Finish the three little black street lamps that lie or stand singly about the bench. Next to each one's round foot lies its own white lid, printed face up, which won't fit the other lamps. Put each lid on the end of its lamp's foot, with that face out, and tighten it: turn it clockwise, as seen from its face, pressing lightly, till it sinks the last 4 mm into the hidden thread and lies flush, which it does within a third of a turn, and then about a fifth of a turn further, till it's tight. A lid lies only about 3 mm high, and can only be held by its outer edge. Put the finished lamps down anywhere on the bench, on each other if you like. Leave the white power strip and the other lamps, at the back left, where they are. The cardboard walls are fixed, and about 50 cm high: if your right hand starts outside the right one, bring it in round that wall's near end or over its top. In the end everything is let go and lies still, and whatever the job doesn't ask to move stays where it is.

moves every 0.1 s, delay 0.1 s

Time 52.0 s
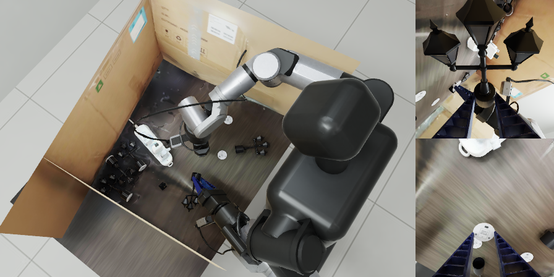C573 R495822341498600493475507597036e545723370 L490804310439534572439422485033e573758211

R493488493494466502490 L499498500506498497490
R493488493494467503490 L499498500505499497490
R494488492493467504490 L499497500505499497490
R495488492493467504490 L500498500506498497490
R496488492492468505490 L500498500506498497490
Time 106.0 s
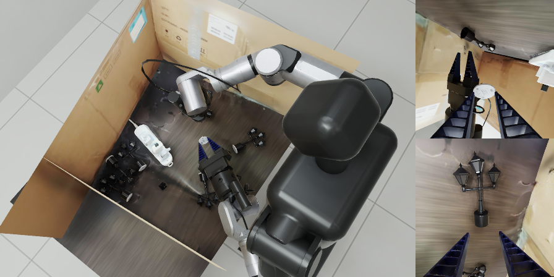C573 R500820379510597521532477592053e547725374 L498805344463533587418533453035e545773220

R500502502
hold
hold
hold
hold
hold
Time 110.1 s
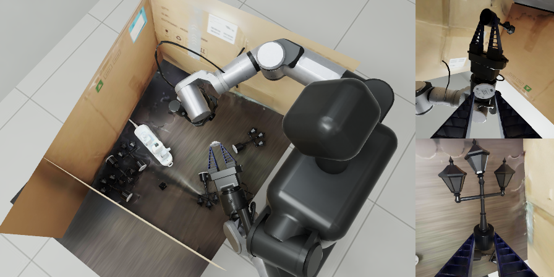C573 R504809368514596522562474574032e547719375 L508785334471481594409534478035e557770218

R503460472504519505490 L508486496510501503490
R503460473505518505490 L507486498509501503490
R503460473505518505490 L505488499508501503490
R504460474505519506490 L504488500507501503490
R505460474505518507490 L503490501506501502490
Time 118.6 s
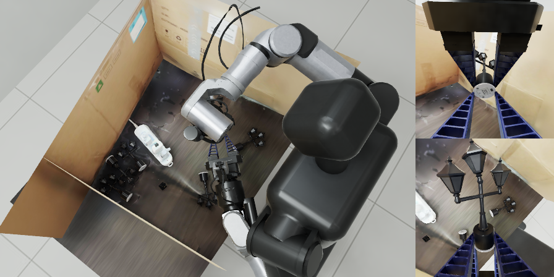C573 R510772344510595530597484516033e546694371 L510772341482489598597479515035e556768214

hold
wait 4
L500499500499498507490
L500499500497496513490
L500499500497495514490
L501500500497495514490
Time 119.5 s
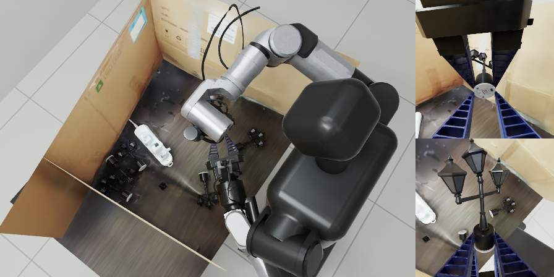C573 R510772344510595530597484516033e546694371 L510772341480489597598493519035e558768215

L501500500498497507490e505498500
Le497499496
hold
hold
hold
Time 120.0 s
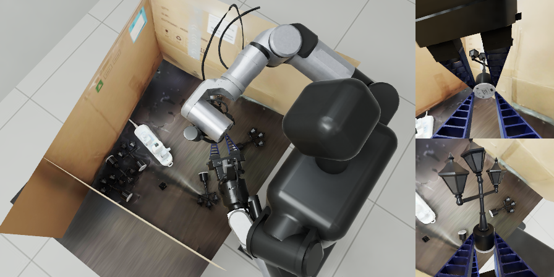C573 R510772344511595530597484516033e546694371 L510771341478489597597503523035e561767216

L500500500500500500518
L500500500500500500518
L500502500500500500512
R499499501 L500504499
R499499501 L500505499
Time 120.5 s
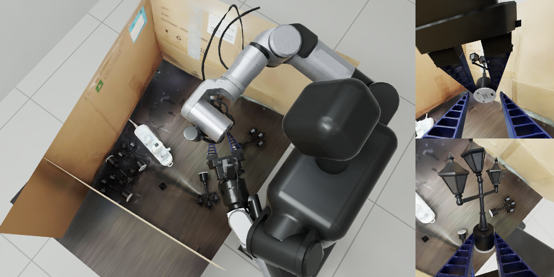C573 R510773344511595530597484516033e546694371 L510770341478488597597503523052e561767216

R499499501 L501506499
L501505499
R497500507 L501506495
R496501514500499500490 L502506490
R495517519499496498490 L503507485
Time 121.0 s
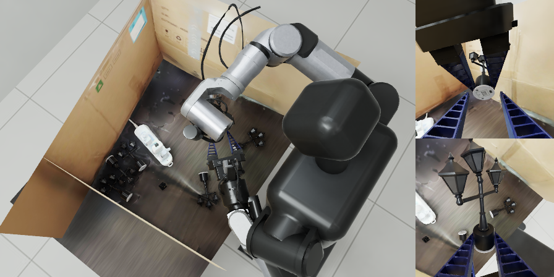C573 R509773346510595530597484517033e546695371 L511770340478488597597503523052e562767216

R494532520498494497490 L504507481e511488488
R496545516496493495490 L504507481e507488487
R496551511495491495490e496528501 L504507484
R497554509495490495490e497531499 L503506487
R497553510495489496490 L503506488
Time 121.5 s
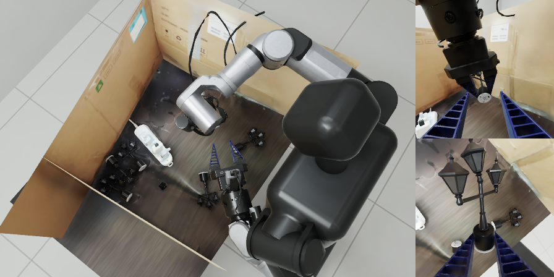C573 R506792354512596526592480532033e546705374 L512771332478488597597503523052e567762212

R498552511495489496490 L502505491498500499500
R498552513495490496490 L501506492e499494492
R498551512496492498490 L501505494
R499549511497494499490 L501506496
R500542507498496499490e503534490 L501505498
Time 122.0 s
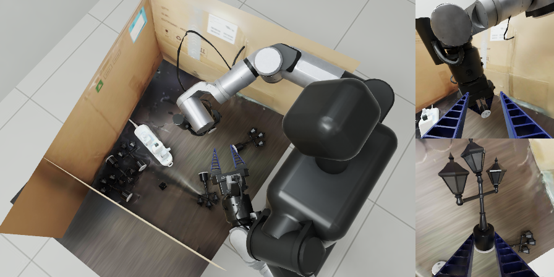C573 R504819360512597520583479552033e546722372 L513772329478489597597503523052e568759209

R500537505e503532487 L501504499
R501526499 L501504499498500499500e495499495
R501516499 L501504500e494499495
R500507500 L501503500
R501503500 L501504499
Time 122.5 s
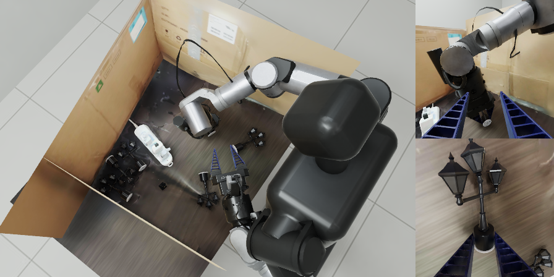C573 R504833361512597519582479554033e547733367 L513772329478490597597503523052e567759208

L501504499
L500504499
L500504499
L501504499
L501504499
L500504499
L500505499
L501505499
L501505499
L501504499
L501504499
R500500500499499500522 L501504499
R500500500499499500522 L501505499
R500500500500501500518 L501505499
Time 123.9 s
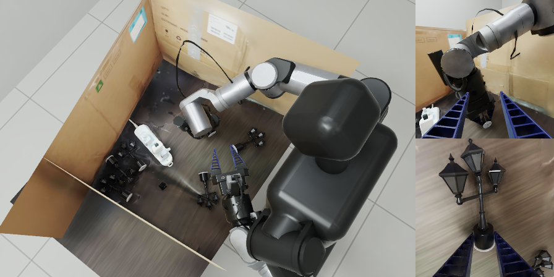C573 R504833362512597519581479555043e547733367 L513772329478490597597503523052e567759208

L501504499
L501503499
L500503499
L500502499
L500502499
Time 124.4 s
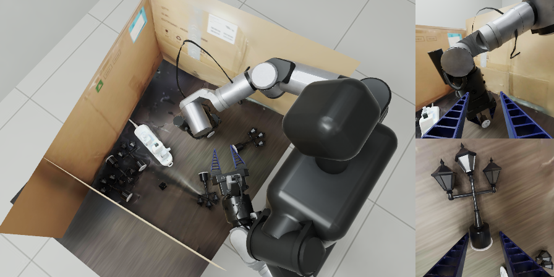C573 R504833362512597519582479554053e547733367 L513772329478490597597503523052e567759208

L500502500
R500493499 L500502500
R499487498 L500502500
R497475499 L500502499
R497466498 L500502499
R496464499500499500500
R496466498
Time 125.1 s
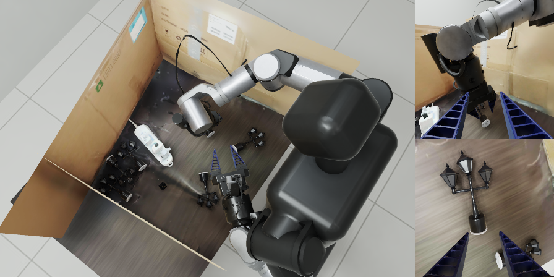C573 R504823361513597519582478554053e547727371 L513772329478490597597503523052e567759208

R497475500
R498483500
R499491500
R498496500e500503500
Re501504499
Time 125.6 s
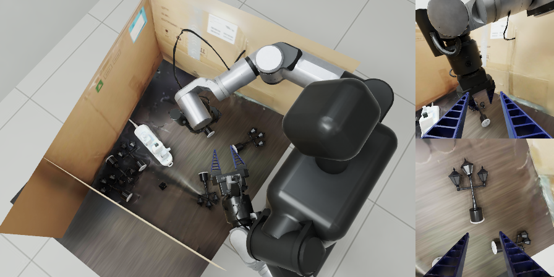C573 R503813361513597519581478554053e546722373 L513773328478490597597503523052e567759208

hold
hold
hold
hold
hold
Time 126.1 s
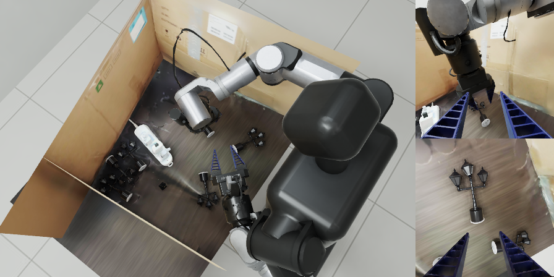C573 R503813360513597519581479554053e547722373 L513773328478491597597503523052e567759208

hold
hold
hold
hold
hold
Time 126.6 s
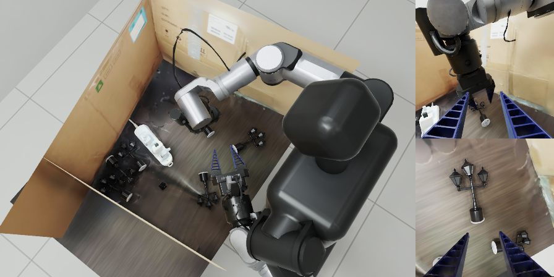C573 R503813360513597519581479554053e547722373 L513773328478491597597503523052e567759208

hold
hold
hold
